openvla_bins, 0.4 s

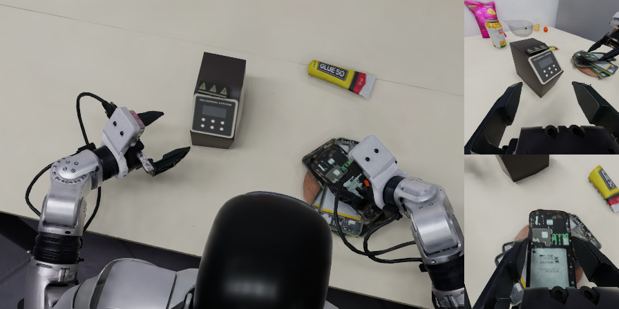R 188 32 950, -51 -22 83, 72 -64 28, 63. L -99 -35 929, 80 -39 45, 57 72 -39, 76. Camera 955, 0 -37 -93

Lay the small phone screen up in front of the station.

126 112 96 145 76 142 69 151 119 102 124 172 130 232
